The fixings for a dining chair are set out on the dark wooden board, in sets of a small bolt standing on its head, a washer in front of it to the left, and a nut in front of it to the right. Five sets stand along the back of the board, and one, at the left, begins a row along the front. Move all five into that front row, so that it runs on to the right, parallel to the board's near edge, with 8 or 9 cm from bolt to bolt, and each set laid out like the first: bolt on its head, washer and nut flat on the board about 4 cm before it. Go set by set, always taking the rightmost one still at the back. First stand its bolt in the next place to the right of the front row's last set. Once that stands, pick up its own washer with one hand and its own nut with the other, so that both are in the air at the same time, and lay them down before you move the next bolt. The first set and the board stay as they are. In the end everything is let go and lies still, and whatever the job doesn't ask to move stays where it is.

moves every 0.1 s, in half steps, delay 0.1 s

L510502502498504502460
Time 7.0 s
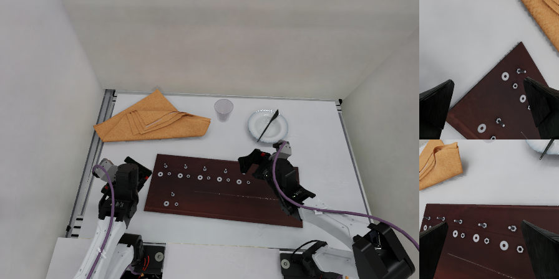C559 R538716361468536588585552509094 L431723344467561572562456566095

L522502503498508502460
L542504508494518506460
L553504512494522508475
L565502515492526510480
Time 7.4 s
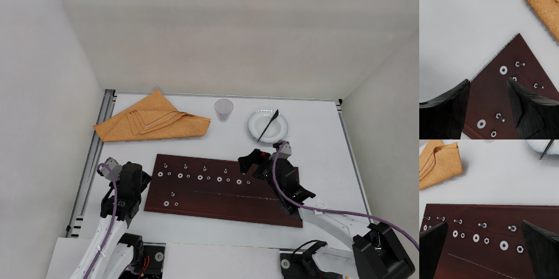C559 R538716361468536588585552509094 L437725344473564572568460561041

L571494521495528512492
L575484528499530512500
L578474536503530512500
R510502500496500496460 L580470540505530512500
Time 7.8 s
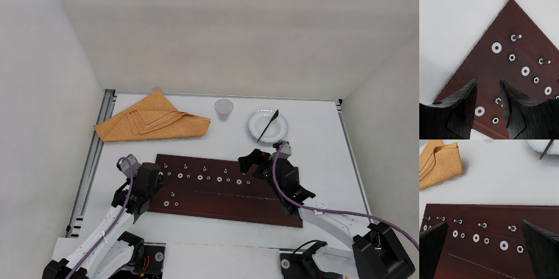C559 R538716361468536588585552509094 L450731344483571568581470551033

R522502497492498492460 L584466544507532512500
R534502496485496487460 L586466546507534512500
R546494498483496483475 L588468546506536510500
R550480502483496483480 L590470544504536510500
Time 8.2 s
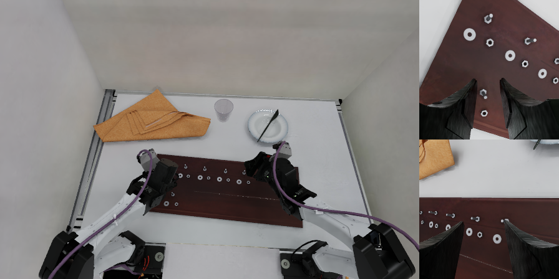C559 R542721359470546584588548505041 L462732346491574567590478537033

R546470504485494483491 L594472542504538508500
R546474500483492481500 L600474541502540508500
R548482496481492481500 L602476539502542506500
R550486494479492479500 L604478537500542506500
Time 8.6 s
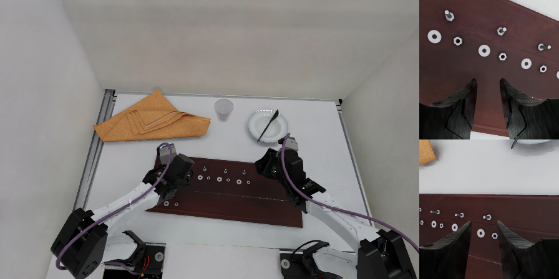C559 R549719359474556578592540502032 L475732350498576564597486520033

R550486494479490479500 L604478537500544506500
R550484494479490479500 L606478535500544506500
R550488494479490479500 L606480533498544506500
R550496492477492479500 L606482531498544506500
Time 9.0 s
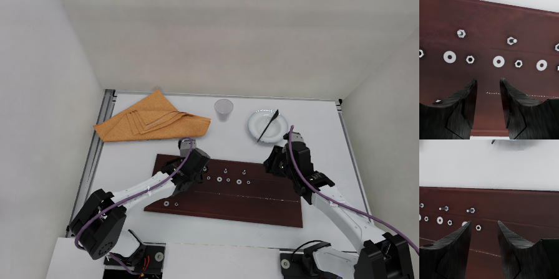C559 R557718359478566572595532501032 L489733353507579560600490501033

R552498492477492479500 L601484527496544506500
R552496492477492479500 L597488523494544508500
R554492493477492479500 L597490519492546510500
R552492494477490479500 L597492517491546512500
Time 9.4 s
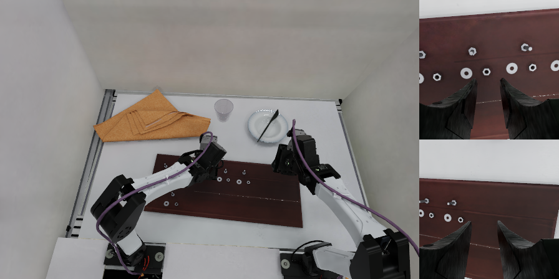C559 R564720358483576563598522499032 L504734357516582555598493482033

R554492491477490479500 L597494515491546512500
R554494491477490479500 L593494512491546512500
R554492489477492479500 L591496510491546512500
R554492491477492479500 L589496510489546513500
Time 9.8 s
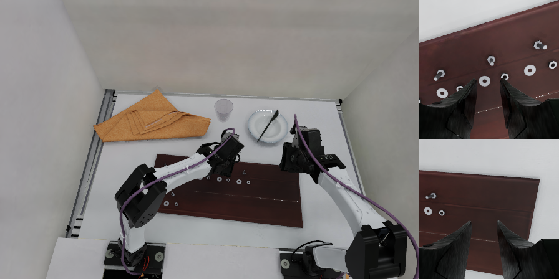C559 R572720357489584553599513501032 L518735360521586546593497463033

R552492492479494481500 L582496508491544512500
R544490492483494483500 L560494503492536510500
R538490492485496485500 L546496498492530510500
R534488494489496486500 L538494498492526508500
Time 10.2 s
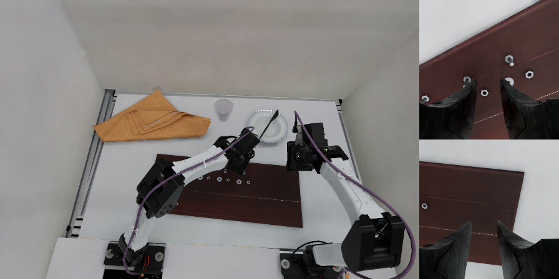C559 R577721356493589544600506503032 L529737362524589538585499448033

R534486498491498486500 L540490504494524506500
R532488500493500488500 L536492502496522504500
R526486503496500490500 L528494497496520504500
R520486503498502494500 L526492497498518504500
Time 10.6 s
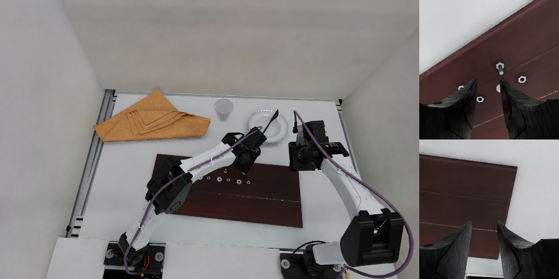C559 R579721355495592540600503505032 L534738363524591534581500441033

R518484505 L526492499498516502500
R516484505 L528490501498514502500
R514484507 L522494501498512500500
R512484507 L520496499500512500500
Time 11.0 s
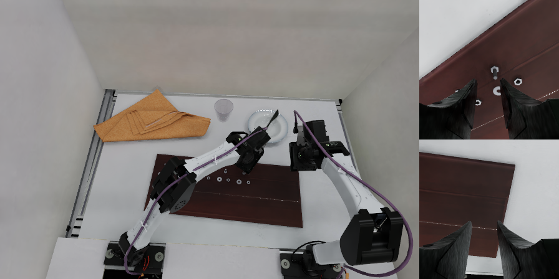C559 R580721355496592539600502505032 L537739364524592531578500438033

R512486507 L514494497500510500500
R508492504 L512490499502508500500
R506498500 L514488499502506498500
L512486501502506498500
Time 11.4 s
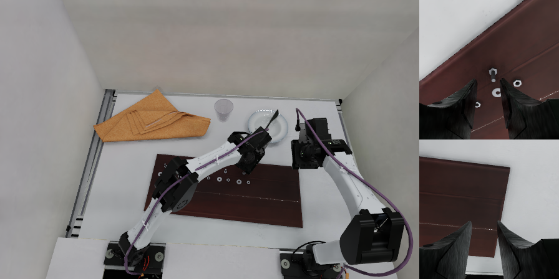C559 R581719356498592540600501504032 L537740363524593530577501436033

L514486503502506496500
L514486503502506496500
L512486501
L508492500
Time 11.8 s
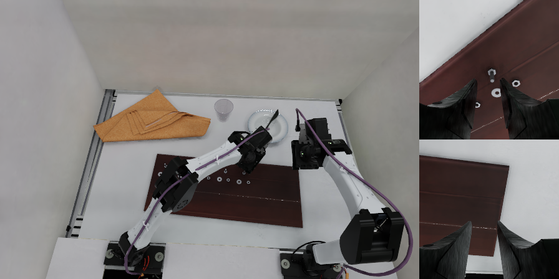C559 R582719355498592539600501504032 L538738363526592530576500435033

L504498498
hold
hold
hold
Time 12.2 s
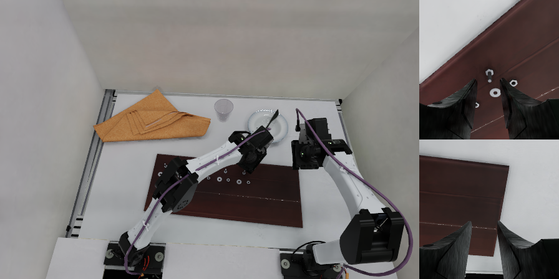C559 R582719355498592539600501504032 L539738363526592529575500434033

hold
L498504498
L498508494
L498516494
L498522494
L496522494
L498522498
L500522500
L500520500
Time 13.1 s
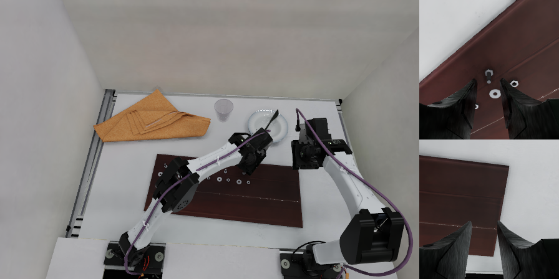C559 R582719355498592539600501504032 L538741362526592529575500434033

L500520500
L498520498
L500516500
L498516498
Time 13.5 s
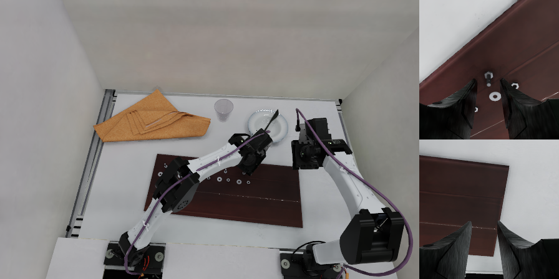C559 R582719355498592539600501504032 L538742362526592529575500434033

L498514498
L498514498
L498514498
L498514498
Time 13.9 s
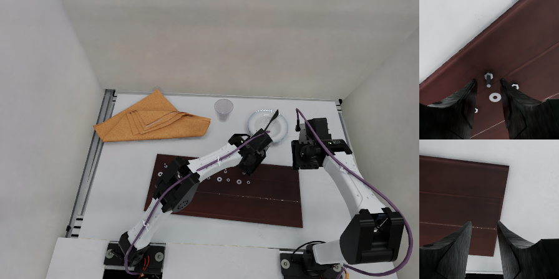C559 R582719355498592539600501504032 L538742363526592529575500434033

L498512498
L500506500
L500500500
hold
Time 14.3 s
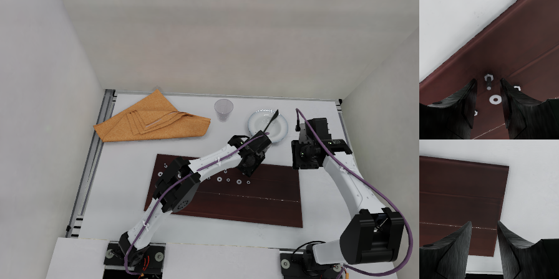C559 R582719356498592540600501504032 L538744362526592529575500434033

L500496500
L500492500
L500492502
L500492500
L500492500
L500492500
L500492500
L502492500502498500468
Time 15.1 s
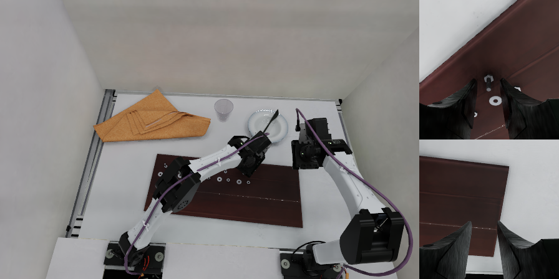C559 R582719356498592540600501504032 L538745362526592529575500434033

L502492500502498500468
L500494500500498500480
L500494502
L498494504
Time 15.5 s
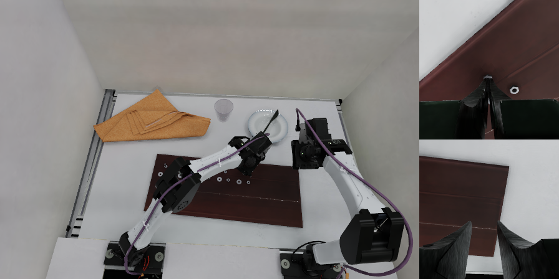C559 R582719356498592540600501504032 L538745361526592529575500434003

L498494504
L498494504
L498494504
L498476504
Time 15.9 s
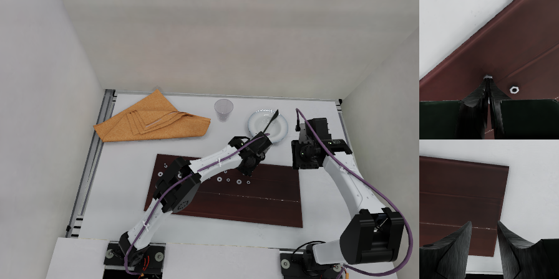C559 R582719356498592540600501504032 L538745361526592529575500434003

L500460504
R488502499500496500500 L500434504
R478506497500494500500 L498416500
R480504499500494500500 L494434498
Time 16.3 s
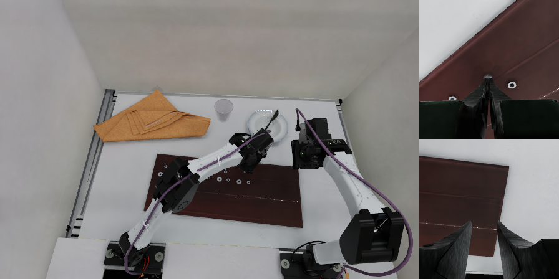C559 R582719356498592540600501504032 L540737363527592530575500434003

R468508496500490500500 L481462489
R456514494500488498500 L467492482
R445516491500486498500 L453502474496498504498
R443522489498486498500 L440506469
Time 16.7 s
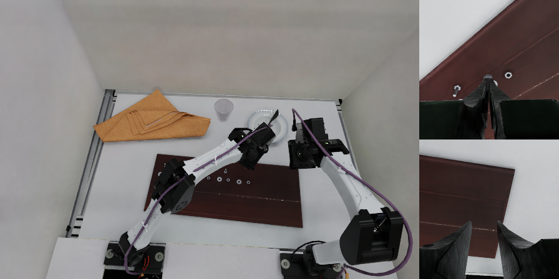C559 R576719356495591541599501510032 L537732361526592529575500434003

R449526486496488498500 L436502467500496500498
R453530484494490498500 L435498473504494496498
R453534482494490496500 L435496477506494494498
R453536480494490496500 L431500481506492494498
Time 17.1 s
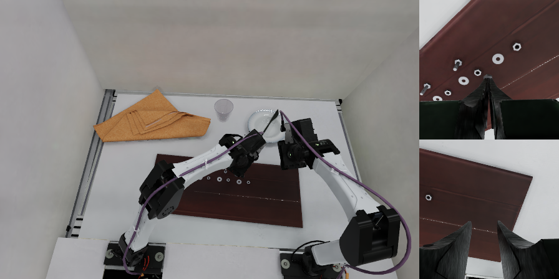C559 R568719356491590542598501518032 L526732353523593528576501435003

R453536480494490496500 L431504481506492494498
R453538480494490496500 L431508481506492494498
R455538480494490496500 L431510477504492496498
R453538480494490496500 L431510477504492496498
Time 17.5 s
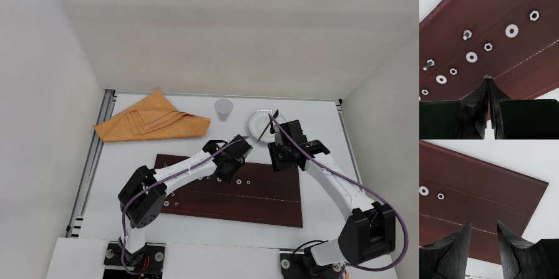C559 R561721356488590542597502525032 L514731347523593529578500437003

R455538480494490494500 L431510477504494496498
R455536480494490494500 L427514475504494496498
R455536480494488494500 L427516473502494498498
R455532482496488496500 L427518471502494498498
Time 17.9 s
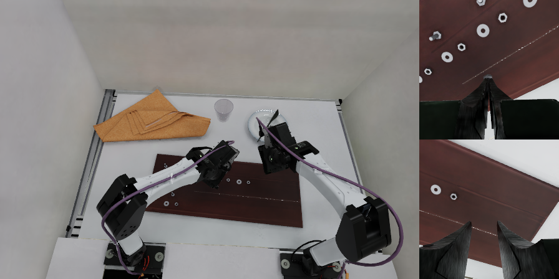C559 R553724354486591539595501532032 L503730342523592531580500440003

R455530484496490496500 L431526471
R457528486498490496500 L435534473500496500498
R467524488498494496500 L451534482
R469520489498494496500 L465540488
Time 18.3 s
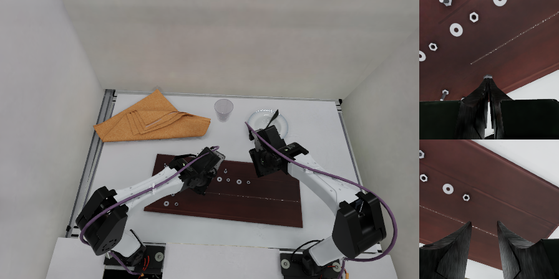C559 R547727353483591537592501538032 L492731337522592533583500444003

R472516491500496496500 L476544493
R472516491500496496500 L478548491
R474512493500496498500 L482542495
R478508495500496498500 L490538498
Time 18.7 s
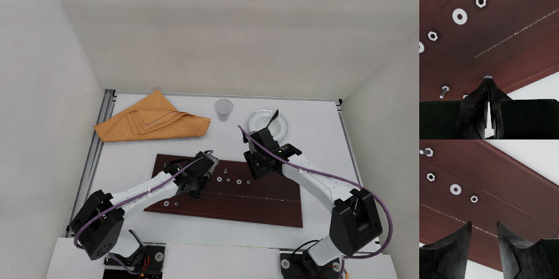C559 R543729352483592536591501541032 L489736336521592532583500444003

R478506497 L494534502
R476506497500496498500 L494536502
R476508495 L494536500
R484506495 L494536498
